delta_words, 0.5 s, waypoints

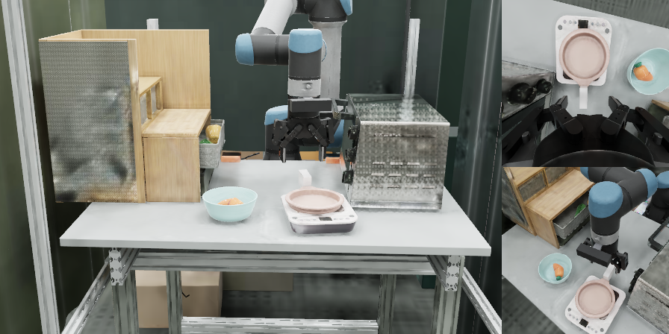R 123 397 1348, 0 100 -1, -99 0 -14, 85. Camera 515, 0 30 96, 100 0 0

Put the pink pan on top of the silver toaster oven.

R left 1 down 12 away 1 tipaway 1 cw 1 open 1
